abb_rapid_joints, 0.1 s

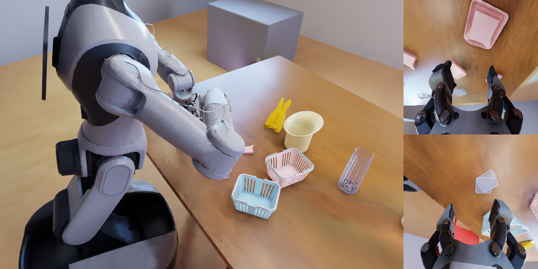R joints -21 -42 -3 -116 -31 -3 79, 287 -154 105, 0 0 -100, 97 -23 0, 77. L joints 42 -53 -8 -109 47 -9 -79, 252 123 52, 0 0 -100, -99 -16 0, 67. Camera -40 -909 918, 26 71 -65, 94 -35 0
T_ROB_R: MoveAbsJ [-20.8,-42.2,-2.8,-115.6,-31.0,-3.4,79.2], vmax, fine, tool0;
T_ROB_R: g_MoveTo 76.8;
T_ROB_L: MoveAbsJ [42.1,-52.7,-8.3,-109.2,47.3,-9.4,-79.2], vmax, fine, tool0;
T_ROB_L: g_MoveTo 67.2;

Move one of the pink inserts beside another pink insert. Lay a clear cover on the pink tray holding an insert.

T_ROB_R: MoveAbsJ [-20.3,-48.2,-3.7,-110.0,-32.0,-8.1,78.2], vmax, fine, tool0;
T_ROB_R: g_MoveTo 77.2;
T_ROB_L: MoveAbsJ [42.6,-46.4,-9.6,-110.8,44.8,-4.4,-76.4], vmax, fine, tool0;
T_ROB_L: g_MoveTo 68.0;
